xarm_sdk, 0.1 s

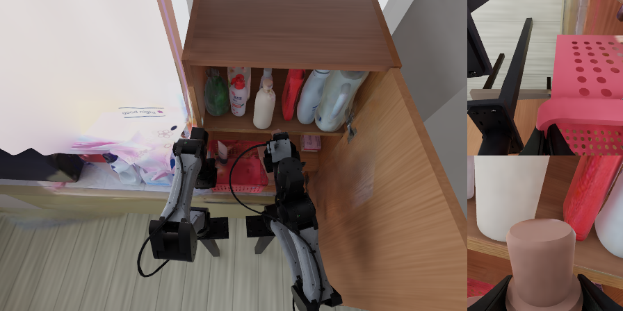R 193 -139 302, 98 -4 -20, 2 -96 26, 44. L 132 81 136, -4 -23 -97, 100 -9 -2, 5. Camera -196 11 972, 46 -1 -89, -5 -100 -1
right.set_servo_cartesian([192.6, -138.8, 301.9, 127.4, -70.7, 52.1])
right.set_gripper_position(385)
left.set_servo_cartesian([132.2, 81.1, 135.8, -178.8, 13.7, 85.4])
left.set_gripper_position(40)

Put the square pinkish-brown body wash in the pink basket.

right.set_servo_cartesian([191.1, -143.4, 303.0, 126.1, -70.8, 52.3])
right.set_gripper_position(293)
left.set_servo_cartesian([133.5, 69.8, 140.6, -179.5, 17.2, 84.6])
left.set_gripper_position(0)
